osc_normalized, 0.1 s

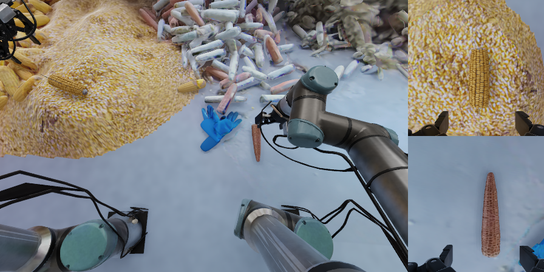R 392 -280 121, 7 3 -100, 5 100 4, 88. L 575 579 321, 2 7 -100, -94 34 1, 88. Camera 93 0 753, 38 -2 -93, -1 -100 1

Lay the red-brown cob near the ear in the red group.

[-0.009, 0.005, -0.014, -0.003, 0.004, 0.000, -1.00, 0.000, 0.000, 0.000, 0.000, 0.000, 0.000, -0.99]
